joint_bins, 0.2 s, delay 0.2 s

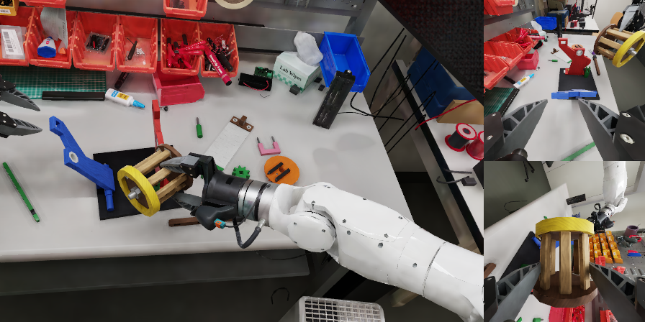R joints 54 -33 -66 -122 12 -19 -6, 430 3 187, 36 86 -35, 26 27 93, 70. L joints -2 -32 -11 -49 -44 12 -89, 537 286 184, 22 -75 -63, -96 -29 1, 48. Camera -15 -8 858, 60 -15 -79, 0 -98 18

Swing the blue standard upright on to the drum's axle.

128 128 128 128 128 128 128 90 124 128 135 128 123 127 130 150
